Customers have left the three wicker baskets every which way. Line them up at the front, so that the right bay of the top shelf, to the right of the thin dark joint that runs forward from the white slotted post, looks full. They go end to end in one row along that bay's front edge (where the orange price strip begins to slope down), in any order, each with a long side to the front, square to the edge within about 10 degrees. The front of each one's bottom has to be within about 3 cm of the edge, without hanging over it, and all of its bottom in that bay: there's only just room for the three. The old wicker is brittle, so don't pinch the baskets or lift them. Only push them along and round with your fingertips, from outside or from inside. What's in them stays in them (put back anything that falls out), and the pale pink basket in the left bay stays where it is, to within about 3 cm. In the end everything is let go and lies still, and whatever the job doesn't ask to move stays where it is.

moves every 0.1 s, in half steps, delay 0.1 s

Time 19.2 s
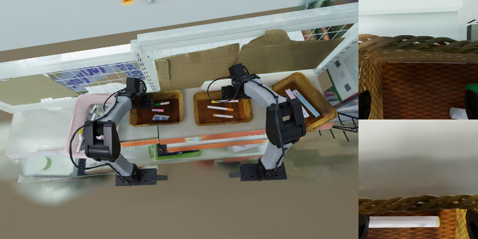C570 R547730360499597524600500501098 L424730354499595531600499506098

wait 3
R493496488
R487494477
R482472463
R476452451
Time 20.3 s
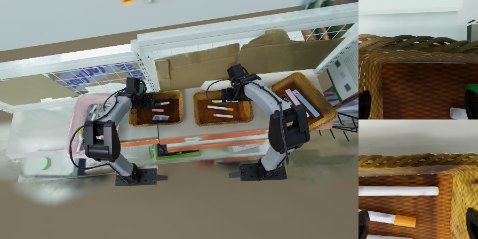C570 R546721353502598520600498502098 L424730354499595531600499506098

R558438505508502504500
R574454506506500504500
R576460504504496506500
R542466498504492506500
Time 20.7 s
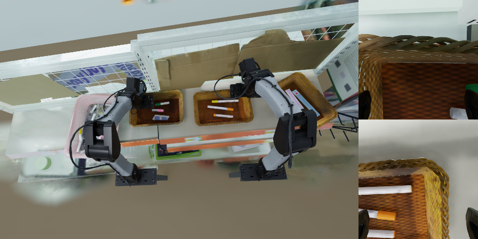C570 R558716355504598521600497497098 L424730354499595531600499506098

R540468500506490506500
R548470502506490506500
R564470503506492508500
R546470502506494506500
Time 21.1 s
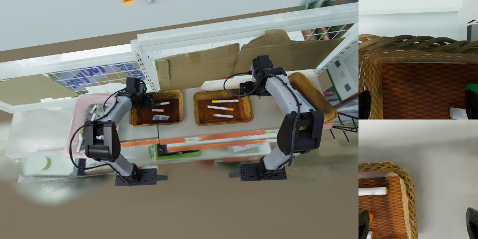C570 R571715356504598520600497497098 L424730354499595531600499506098

R542472502506492506500
R546476502504492506500
R562478505504492508500
R544484502502492506500
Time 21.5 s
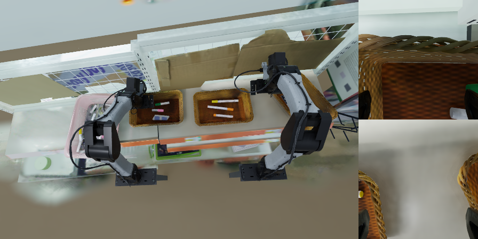C570 R580713357503598522600497497098 L424730354499595531600499506098

R542494502500490506500
R546500502498492508500
R562502505498492508500
R542498504498494508500
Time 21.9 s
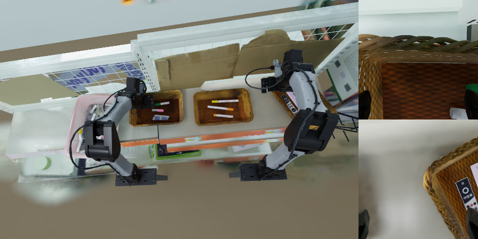C570 R592712358503597522600497498098 L424730354499595531600499506098

R540498506500492508500
R546496506500492508500
R558498509500492508500
R542500504500494506500
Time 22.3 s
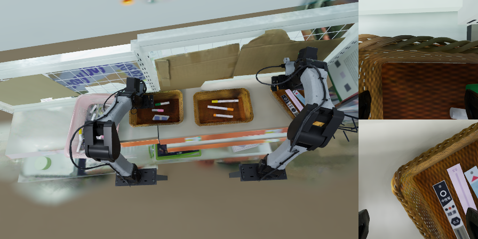C570 R606712359503598521600497497098 L424730354499595531600499506098

R532500506500492506500
R526498505500492508500
R526498507502494508500
R524500503500494508500
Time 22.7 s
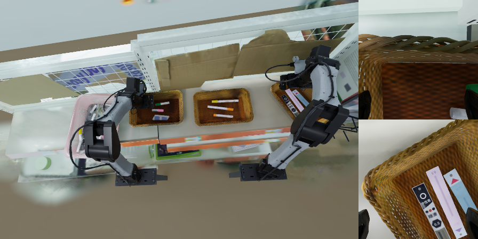C570 R614712361503598521600497499098 L424730354499595531600499506098

R514498503500494508500
R506498506502494508500
R498498504502496508500
R496500502502496508500
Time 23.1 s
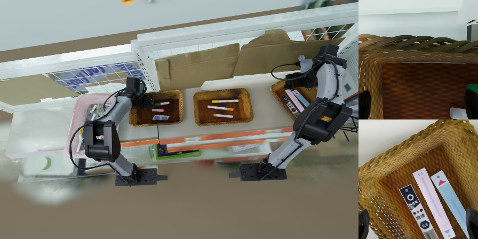C570 R618712361503598520600497500098 L424730354499595531600499506098

R496500502502496508500
R500500502500498508500
R500500502500498510500
R498500504502498508500
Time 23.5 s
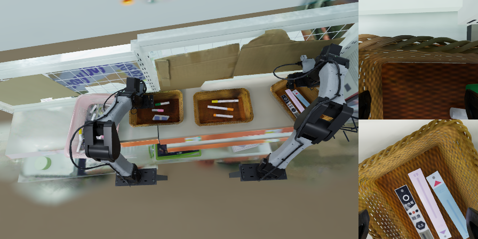C570 R620712361503598520600497500098 L424730354499595531600499506098

R492500502502498508500
R488498501502498508500
R486498503502498508500
R484500503502498508500
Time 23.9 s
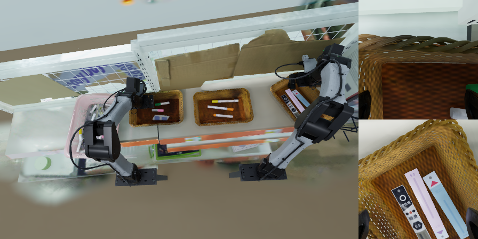C570 R622712361503598520600497500098 L424730354499595531600499506098

R484500501502498508500
R484500501500498508500
R486500499500498508500
R490500502
